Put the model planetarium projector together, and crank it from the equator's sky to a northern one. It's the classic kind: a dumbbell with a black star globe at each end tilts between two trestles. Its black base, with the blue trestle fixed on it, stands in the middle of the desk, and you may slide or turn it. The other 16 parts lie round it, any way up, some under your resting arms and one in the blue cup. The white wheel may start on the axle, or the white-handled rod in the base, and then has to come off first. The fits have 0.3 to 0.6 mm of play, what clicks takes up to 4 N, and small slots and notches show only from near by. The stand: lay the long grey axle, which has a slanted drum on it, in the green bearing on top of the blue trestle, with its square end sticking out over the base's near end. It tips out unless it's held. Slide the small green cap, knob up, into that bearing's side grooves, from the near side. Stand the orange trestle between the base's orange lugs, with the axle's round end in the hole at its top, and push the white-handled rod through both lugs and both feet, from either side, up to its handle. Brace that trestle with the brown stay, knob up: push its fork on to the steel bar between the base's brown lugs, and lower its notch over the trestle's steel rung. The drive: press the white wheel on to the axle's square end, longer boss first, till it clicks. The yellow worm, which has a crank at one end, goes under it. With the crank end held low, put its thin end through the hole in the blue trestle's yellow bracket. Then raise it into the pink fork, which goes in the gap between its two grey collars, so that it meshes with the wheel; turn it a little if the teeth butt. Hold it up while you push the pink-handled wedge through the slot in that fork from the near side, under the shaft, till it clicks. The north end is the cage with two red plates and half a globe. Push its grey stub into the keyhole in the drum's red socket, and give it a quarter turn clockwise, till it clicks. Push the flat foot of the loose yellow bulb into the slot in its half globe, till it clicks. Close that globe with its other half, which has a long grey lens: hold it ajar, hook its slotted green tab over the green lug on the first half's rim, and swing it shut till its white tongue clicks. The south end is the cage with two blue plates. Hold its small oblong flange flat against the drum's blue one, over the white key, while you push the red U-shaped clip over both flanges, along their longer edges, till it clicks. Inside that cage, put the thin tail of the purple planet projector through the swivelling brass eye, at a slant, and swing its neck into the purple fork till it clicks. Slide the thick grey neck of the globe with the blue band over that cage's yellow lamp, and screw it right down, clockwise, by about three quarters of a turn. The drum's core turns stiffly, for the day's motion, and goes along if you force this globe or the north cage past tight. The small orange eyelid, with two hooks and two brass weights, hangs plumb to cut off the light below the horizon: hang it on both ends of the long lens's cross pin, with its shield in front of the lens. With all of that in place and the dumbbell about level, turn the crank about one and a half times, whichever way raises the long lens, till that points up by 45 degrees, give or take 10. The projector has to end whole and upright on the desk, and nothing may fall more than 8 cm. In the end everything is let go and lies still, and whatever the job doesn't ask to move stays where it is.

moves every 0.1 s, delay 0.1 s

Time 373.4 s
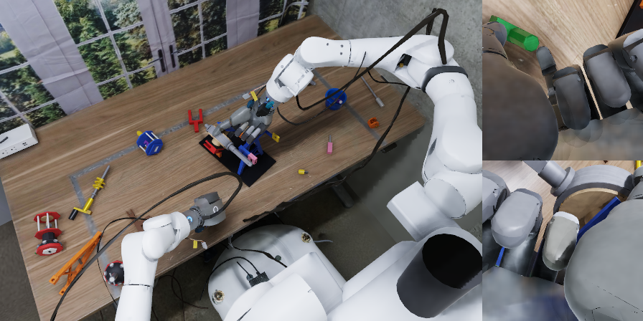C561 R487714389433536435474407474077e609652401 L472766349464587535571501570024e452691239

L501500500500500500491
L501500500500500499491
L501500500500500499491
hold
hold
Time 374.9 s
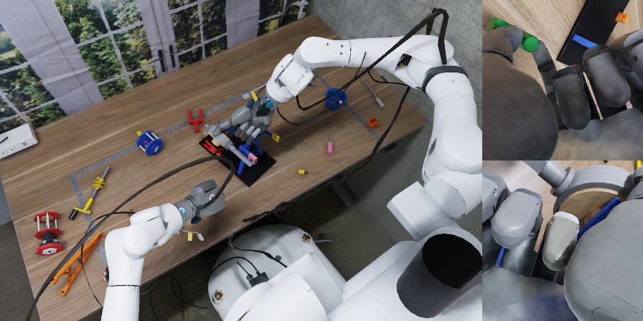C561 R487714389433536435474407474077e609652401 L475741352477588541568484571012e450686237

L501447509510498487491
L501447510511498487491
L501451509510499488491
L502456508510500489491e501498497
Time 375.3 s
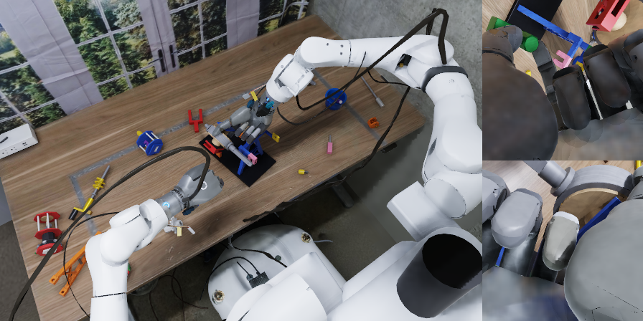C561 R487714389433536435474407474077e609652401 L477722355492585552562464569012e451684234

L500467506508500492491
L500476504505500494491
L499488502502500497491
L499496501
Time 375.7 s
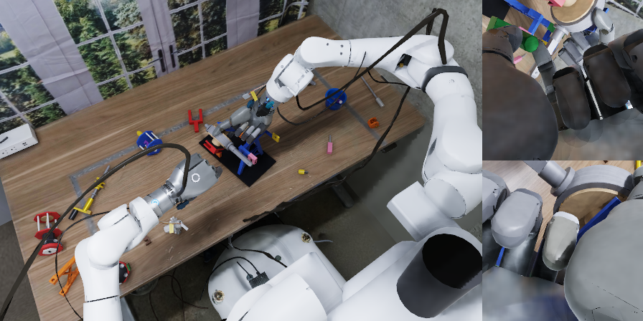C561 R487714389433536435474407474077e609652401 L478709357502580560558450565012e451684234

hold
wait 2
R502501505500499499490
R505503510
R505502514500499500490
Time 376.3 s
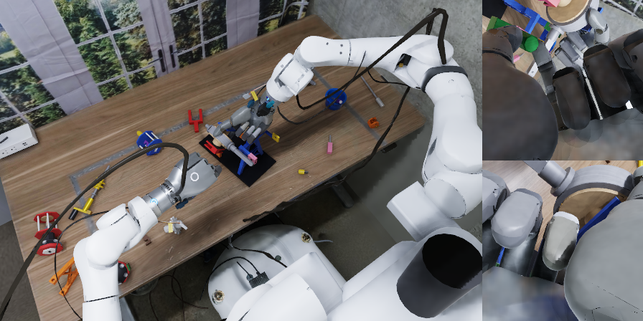C561 R487714389434537434474407474077e609652401 L478709357502580560557450565012e451684234

R506502514
R506502515500499500490
R505502513
R503500509
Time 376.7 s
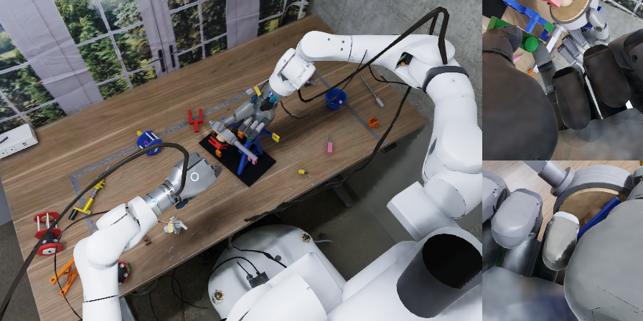C561 R490716394435537433474407474077e610652401 L478709357502580560558450565012e451684234

R503500507500499501490
R503501507
R503501509
R502500507
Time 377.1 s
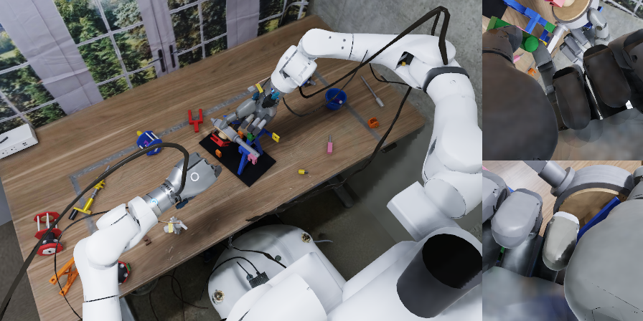C561 R491717397436537432475407473077e610652401 L478709357502580560558450565012e451684234

R501501504
R500502502
R500503501
R500503501
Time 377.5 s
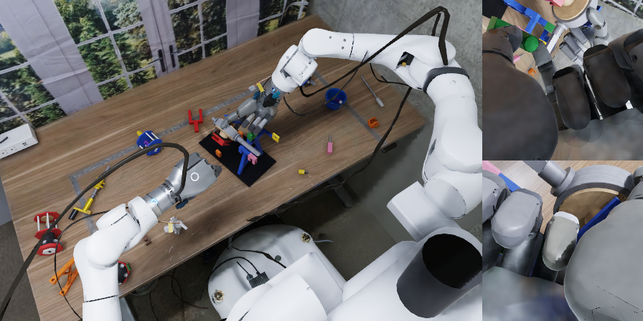C561 R492717398436537432475407473077e610653401 L478709357502580560558450565012e451684234

hold
hold
R499498501
R499498501
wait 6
R501500502
R503500503
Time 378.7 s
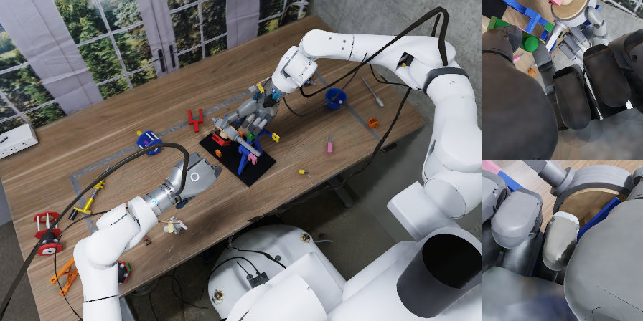C561 R492718398436536432475407474077e611653400 L478709357502580560558450565012e451684234

R504501504
R505502504
R505502504500499500490
R505502504
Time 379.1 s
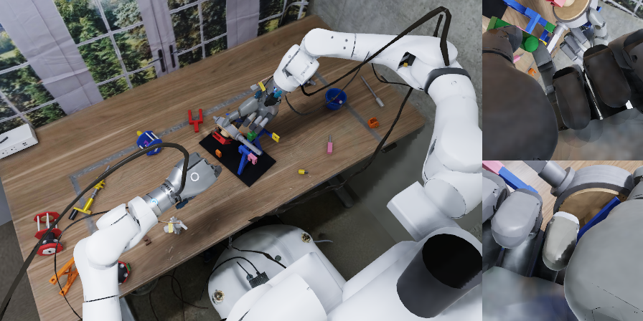C561 R493718400436536432476407473077e612653400 L478709357502580560558450565012e451684234

R503502503
R502502501
R502503500
R501504500
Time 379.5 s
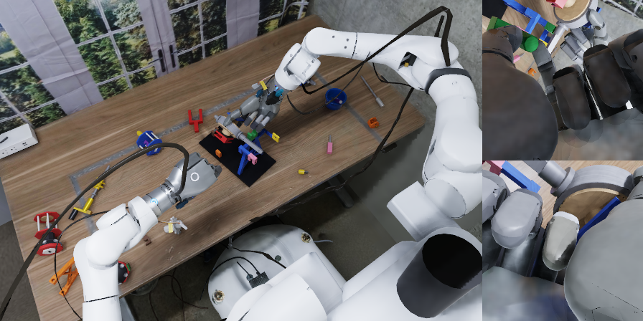C561 R494718401436536432476407473077e612653400 L478709357502580560558450565012e451684234

R501504499
R501504499
R500503499
R500503499
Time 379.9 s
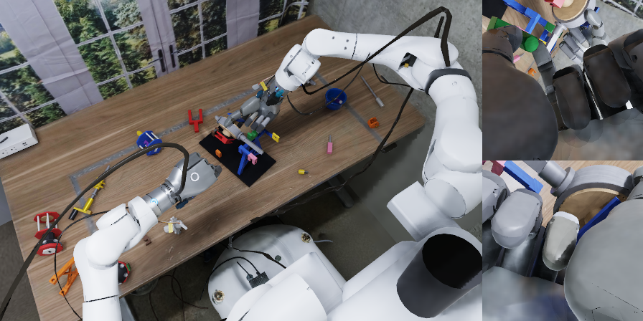C561 R494719401436536432476407473077e612654400 L478709357502580560558450565012e451684234

R500506500
R500508499
R500507499
R500505499
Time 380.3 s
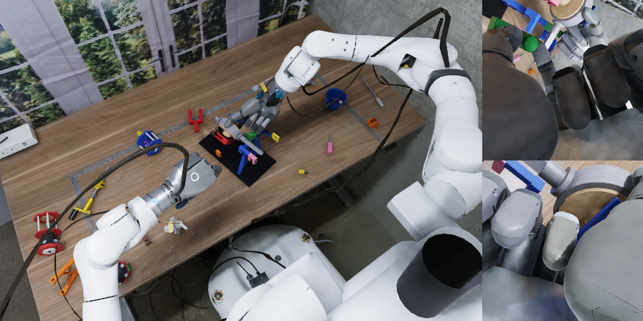C561 R494720401436536432476407473077e612654400 L478709357502580560558450565012e451684234

R500500500
hold
hold
hold
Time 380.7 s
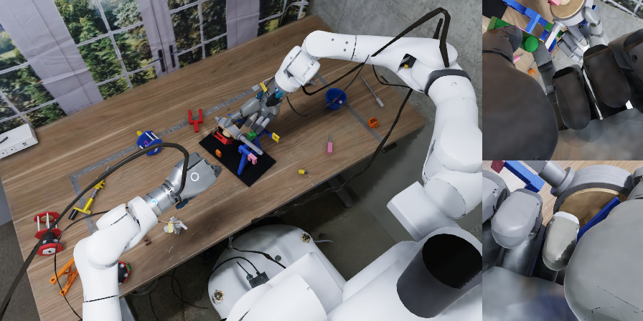C561 R494720401436536432476407473077e612654400 L478709357502580560558450565012e451684234

hold
hold
R500503498
R501504497
R501504497
R500500500
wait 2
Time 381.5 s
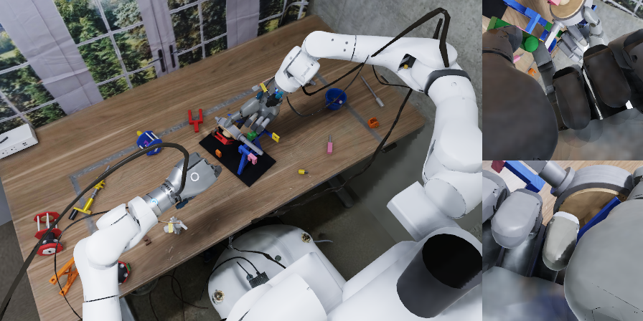C561 R494721401436536432476407473077e612654400 L478709357502580560558450565012e451684234

hold
hold
R501500501
hold
R502500502
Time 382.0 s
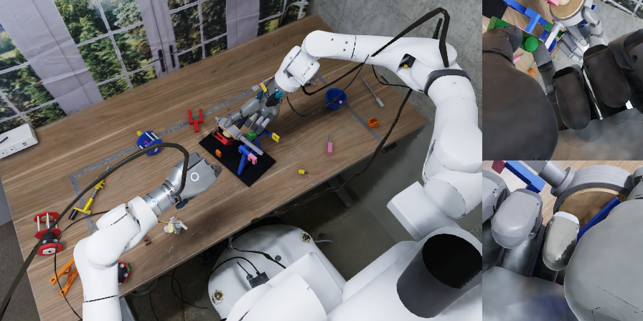C561 R494721401436536432476407473077e612654400 L478709357502580560558450565012e451684234

R502500503
R502500503
R503500504
R503500504
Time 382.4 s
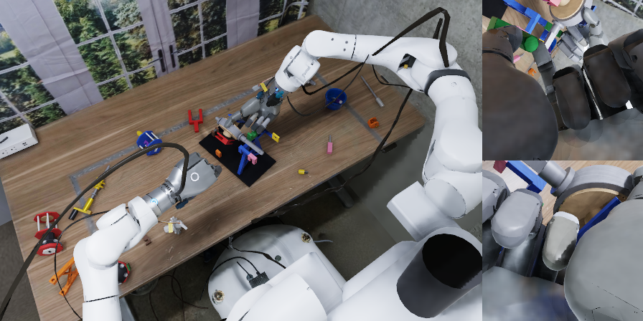C561 R495721401436536432476407473077e612654400 L478709357502580560558450565012e451684234

R502500504
R502500504501501500490
R502500504
R502499503
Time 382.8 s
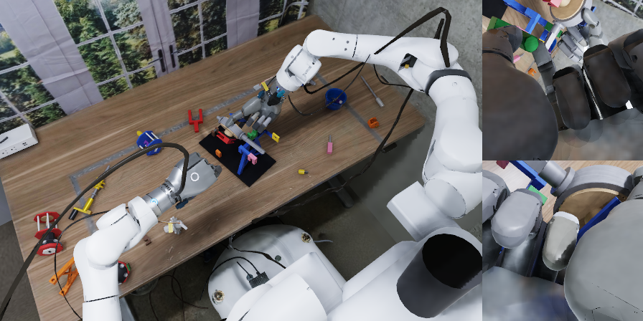C561 R495721402436537432475407473077e613654400 L478709357502580560558450565012e451684234

R501499502
R502499503
R502499503
R502499503
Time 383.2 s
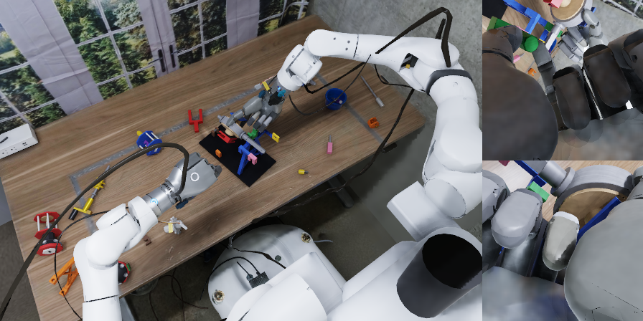C561 R496721403436537432475407473077e613654400 L478709357502580560558450565012e451684234

R502499503
R502499504
R502499504500501500490
R502499504
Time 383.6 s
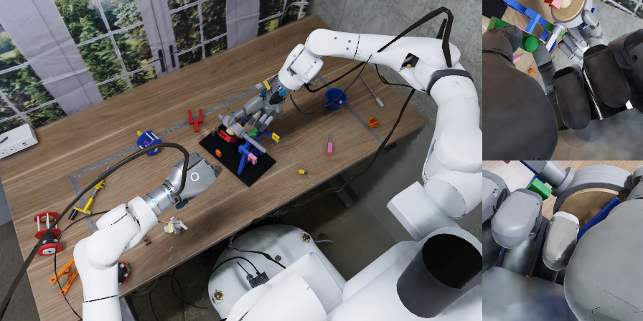C561 R497721403436537432475407473077e614654400 L478709357502580560558450565012e451684234

R502499503
R502499503
R502499503
R502499504
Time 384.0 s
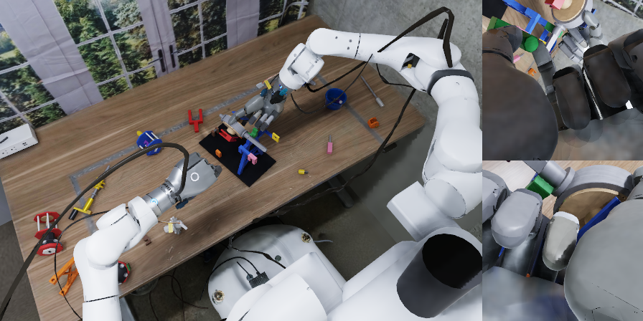C561 R497721404436536432475407473077e614654400 L478709357502580560558450565012e451684234

R503500505
R503500506
R503500506
R504500506
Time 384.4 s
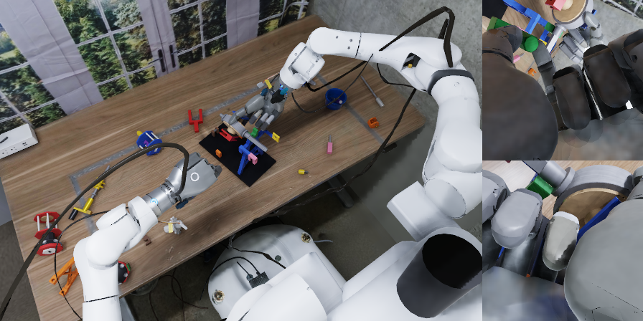C561 R498720404436536432476407474077e614654400 L478709357502580560558450565012e451684234

R504501507501502500490
R503501506
R502501504
R502501504
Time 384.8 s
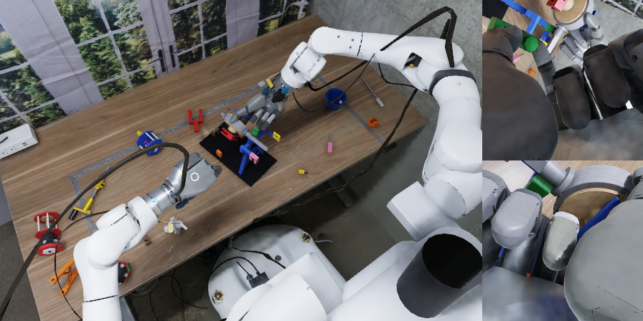C561 R498720405435536433476407474077e615654400 L478709357502580560558450565012e451684234

R501501504
R501501504
R501501504
R501501504
R502502504
R502501504
R503501505
R503501505
R503502505
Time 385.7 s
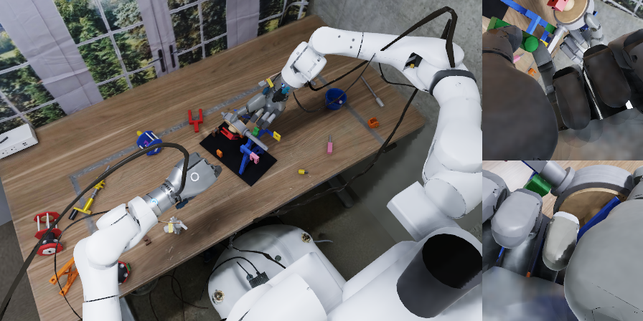C561 R498720405435536433476407474077e615654400 L478709357502580560558450565012e451684234

R503502505
R504502506
R504502506
R504502506
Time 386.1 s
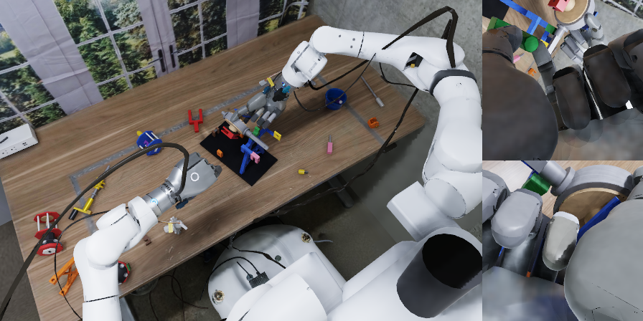C561 R499720406435536433476407474077e616654399 L478709357502580560558450565012e451684234

R504502505
R505502506
R505502506
R504503505
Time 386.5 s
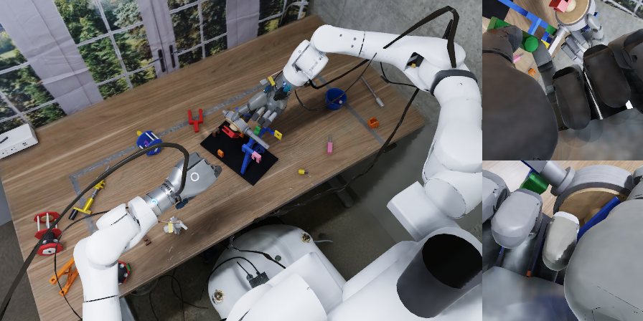C561 R500720406435536433476407474077e616654399 L478709357502580560558450565012e451684234

R504503505
R505503505
R504504505
R503505504
